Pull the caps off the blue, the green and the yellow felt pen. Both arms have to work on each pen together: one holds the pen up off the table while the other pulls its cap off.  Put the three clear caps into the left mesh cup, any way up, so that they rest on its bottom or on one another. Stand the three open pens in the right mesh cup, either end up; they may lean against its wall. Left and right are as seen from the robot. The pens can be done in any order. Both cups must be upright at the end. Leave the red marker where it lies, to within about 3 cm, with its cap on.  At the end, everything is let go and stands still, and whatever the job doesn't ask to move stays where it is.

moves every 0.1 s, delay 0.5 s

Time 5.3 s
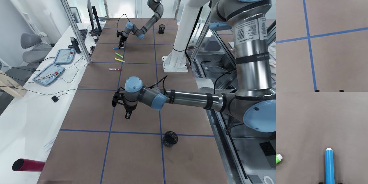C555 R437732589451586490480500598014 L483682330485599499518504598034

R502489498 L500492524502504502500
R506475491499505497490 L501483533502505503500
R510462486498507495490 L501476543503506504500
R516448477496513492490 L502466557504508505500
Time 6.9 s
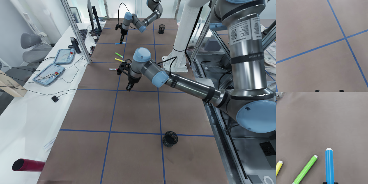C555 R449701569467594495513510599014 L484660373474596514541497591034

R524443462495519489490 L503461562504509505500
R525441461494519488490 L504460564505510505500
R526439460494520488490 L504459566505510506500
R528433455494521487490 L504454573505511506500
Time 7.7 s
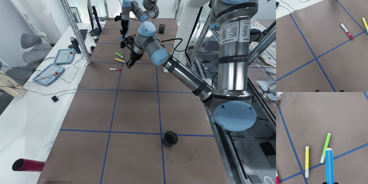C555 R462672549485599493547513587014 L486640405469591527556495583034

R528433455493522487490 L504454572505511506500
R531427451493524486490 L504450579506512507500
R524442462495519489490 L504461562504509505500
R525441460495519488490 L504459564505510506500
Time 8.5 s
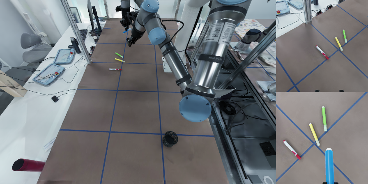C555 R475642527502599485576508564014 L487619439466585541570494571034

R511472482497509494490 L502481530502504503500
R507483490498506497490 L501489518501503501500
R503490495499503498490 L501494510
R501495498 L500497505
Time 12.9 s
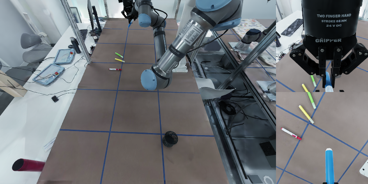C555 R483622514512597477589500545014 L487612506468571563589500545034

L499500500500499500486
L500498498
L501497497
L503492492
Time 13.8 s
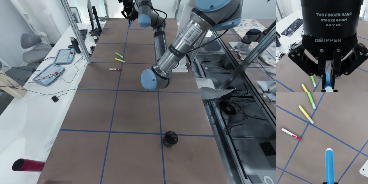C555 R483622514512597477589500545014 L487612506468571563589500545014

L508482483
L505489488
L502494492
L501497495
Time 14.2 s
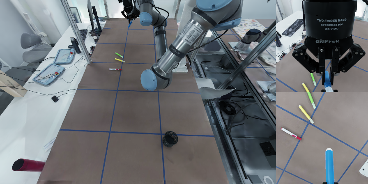C555 R483622514512597477589500545014 L489607502468571563589500545014

L500499497
hold
hold
hold
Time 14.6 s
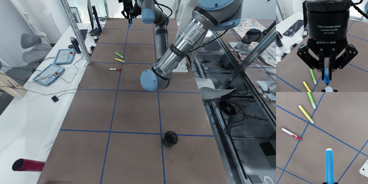C555 R483622514512597477589500545014 L491603498468571563589500545014

hold
hold
hold
hold
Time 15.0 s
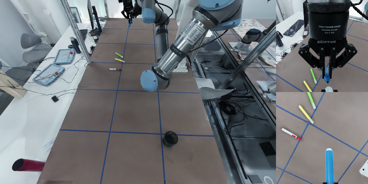C555 R483622514512597477589500545014 L492603497468571563589500545014

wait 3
L499503497499500500490
L493515487497499500490
L484534471493498499490
L474557449488497498490
L465580424483495497490
L460600397479494495490
L469582413482495496490
L471593391480494494490
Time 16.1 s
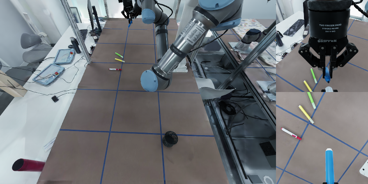C555 R483622514512597477589500545014 L491605496468572562589500546014

L481568417485496496490
L483583389482495494490
L489563412486496495490
L494581378482495493490
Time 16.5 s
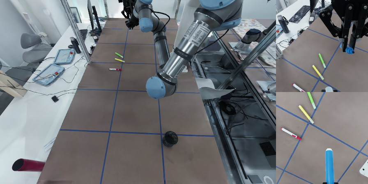C555 R483622514512597477589500545014 L482624478468580550587505549014

L498562403486496494490
L507577368482494491490
L508559396486495493490
L521572360482494490490
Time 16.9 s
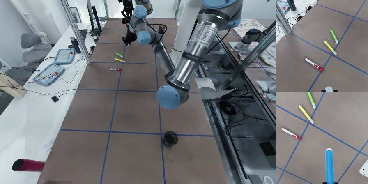C555 R483622514512597477589500545014 L477643455470588537586508551014

L519554390486495492490
L535564356483494489490
L530547388487495491490
L550554356484494488490
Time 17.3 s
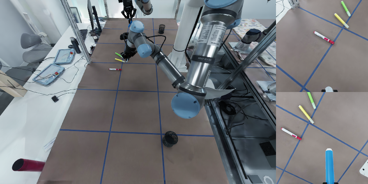C555 R483622514512597477589500545014 L477660429474594523584510553014

L542540388488495490490
L564544360485494487490
L552532392489495490490
L574534368487494487490
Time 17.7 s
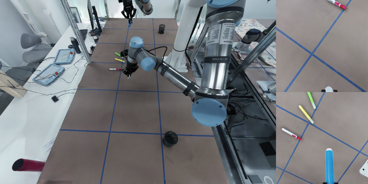C555 R483622514512597477589500545014 L482675399480598510583511555014

L560524399491495490490
L582524379489494487490
L565516409492496490490
L584515393491495487490
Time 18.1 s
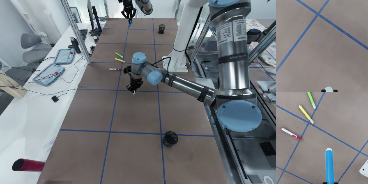C555 R483622514512597477589500545014 L494686369489599497581510557014

L566509420493496490490
L583507409492495488490
L593504407492494487490
L576502426494495490490
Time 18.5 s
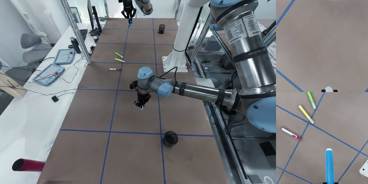C555 R483622514512597477589500545014 L510693342499599488580508560014

L579500429494495490490
L571498441495495491490
L559497453496496493490
L542497467498497495490
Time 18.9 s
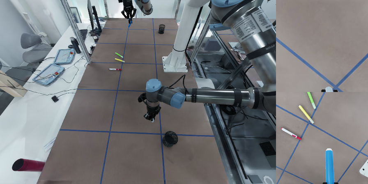C555 R483622514512597477589500545014 L528695320509598482578505562014

L526498480499498497490
L514498490
L507499495
L504499498
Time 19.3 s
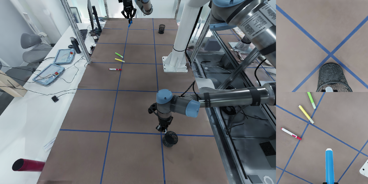C555 R483622514512597477589500545014 L546695304518596478576501565014

L503499499
L502500499
hold
hold
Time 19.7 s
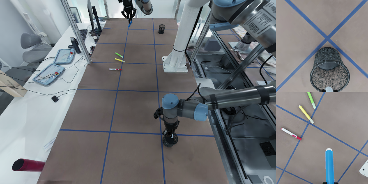C555 R483622514512597477589500545014 L552695299520595477575500566014

hold
hold
R499502502
R498508508501499500490
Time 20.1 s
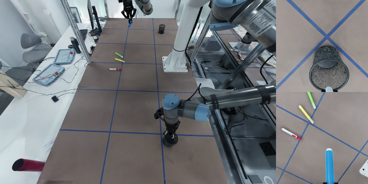C555 R483622514512597477589500545014 L552695299520595477575500566014

R497517518501497500490
R496528530502494499490
R495540544503492499490
R496552558504489498490
R498562572504487497490
R501571586505484496490
R505577598505482495490
R511581610505481495490
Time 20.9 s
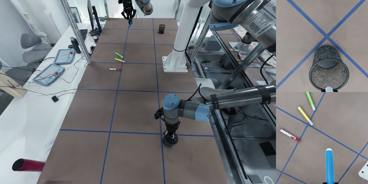C555 R483627518513597478588499548014 L553695299520595477575500567014

R510563588504485496490
R516564596503484495490
R523565605503483494490
R520551585502486494490
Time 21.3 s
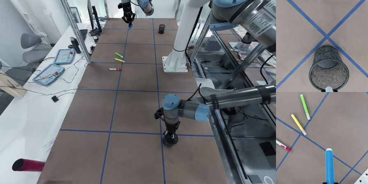C555 R482642536518597484582495557014 L553695299520595477575500567014

R529555599501484493490
R538556610501482492490
R533544590500485493490
R543546603500483492490
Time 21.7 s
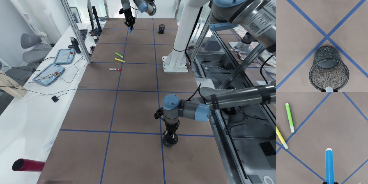C555 R485659559524597490573489568014 L552695299520595477575500567014

R553546613499482490490
R545536591499485492490
R556536602498484491490
R567533609497482489490
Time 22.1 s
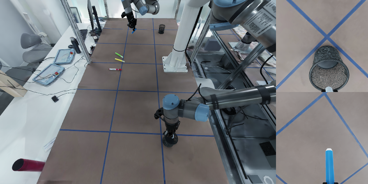C555 R492673584530595495562484577014 L552695299520595477575500567014

R555525588497486491490
R567522597496484490490
R577518601495484489490
R563513580496487491490
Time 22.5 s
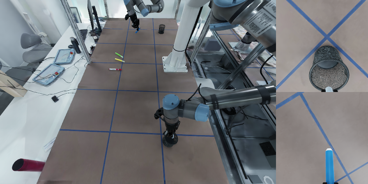C555 R503683607538593499549481585014 L552695299520595477575500567014

R574510586495486490490
R582505588493485489490
R593501593492484488490
R575499573493488490490
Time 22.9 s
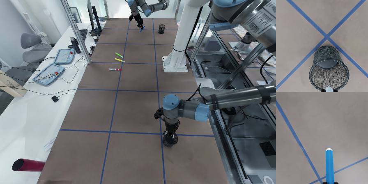C555 R519690631545589502536480591014 L552695299520595477575500567014

R580495571492488490490
R582491567492489489490
R587487566491488489490
R590483564490488489490
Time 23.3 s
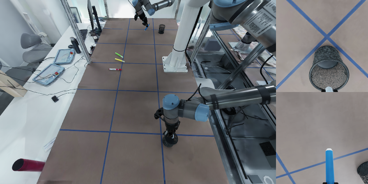C555 R537692652552585504523481596014 L552695299520595477575500567014

R588480558490489489490
R581479550490490490490
R572479541491492491490
R561481533492493493490
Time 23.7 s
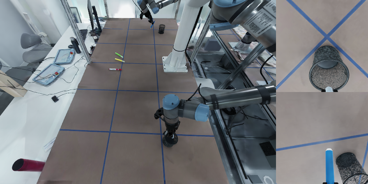C555 R557691670559580504512486598014 L552695299520595477575500567014

R549484525493495495490
R536488517495497496490
R522492510497498498490
R513495506
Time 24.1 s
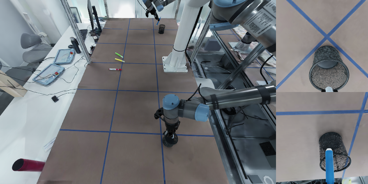C555 R577686683566575503502494600014 L552695299520595477575500567014

R506498503
R503499501
hold
hold
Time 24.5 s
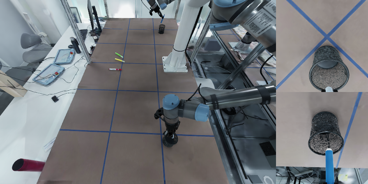C555 R589683689569572502498499600014 L552695299520595477575500567014

hold
hold
R499503500 L500502501
R499506500 L499504501
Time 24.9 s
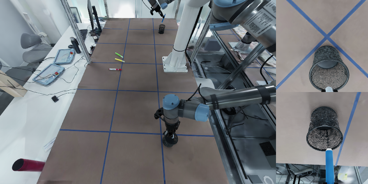C555 R590682690569572502497500600014 L552695299520595477575500567014

R497511500 L499509502501500501490
R496516500 L499514503
R495519500 L498517504502500502490
R494522500 L498519505503500502490
R495523500 L498520504503500502490
R496524500 L499520503503500502490
R497525500 L500520501502500502490
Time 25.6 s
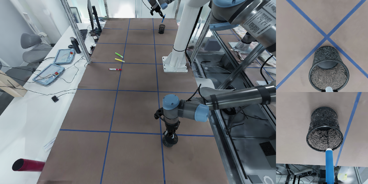C555 R590684690569572502497500600014 L552696299520595477575500567014

R498525500 L502520499502500502490
R499525500 L503520497
R499525499 L503520496502500502490
R499525499 L504520495502500502490
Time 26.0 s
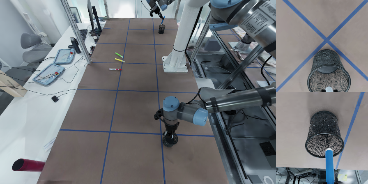C555 R589689690569572502497500600014 L552701300519596479574500567014

R499525499 L504520495502500502490
R499525500 L504520495502500502490
R499525500 L504520495502500502490
R499525500 L504520495502501502490
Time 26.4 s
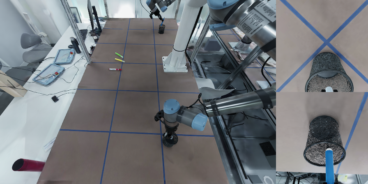C555 R589695690569572502497500600014 L553705299517597481574500567014

R499525500 L504520495502501502490
R499523500 L503518496
R499522499 L503517497
R499518499 L502514498
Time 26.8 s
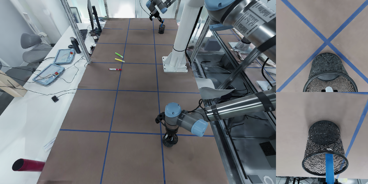C555 R589700690569572502497500600014 L554710298516597482574500567014

R499514499 L501512499
R499510499500500500514 L500508499501500500514
R499506500500500500506 L500505500501500500505
R499504500500500500506 L499503500501500500505
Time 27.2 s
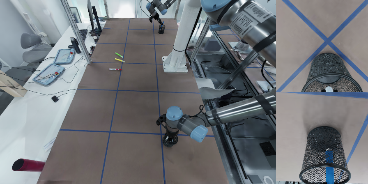C555 R589706690569572502497500600014 L555714297514598484575500567014

R499502500500500500506 L499502501501500500505
R499501500500500500506 L499501501
hold
R495494499 L498496502
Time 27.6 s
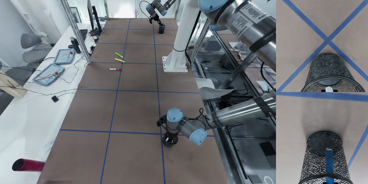C555 R589709690569572502497500600014 L556717296514598484575500566014

R492487499 L498492503499500500500
R485474499 L496483505498500499500
R479463499 L495476507497500498500
R474454499 L494469507497500497500
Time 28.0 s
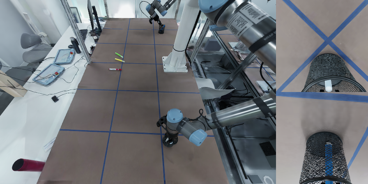C555 R589709690569572502497500600019 L555717296514598485575500567019

R472449499 L494466508497500497500
R471449492 L493464508497500497500
R470451486 L494463508496500497500
R469454477 L495462507496500497500
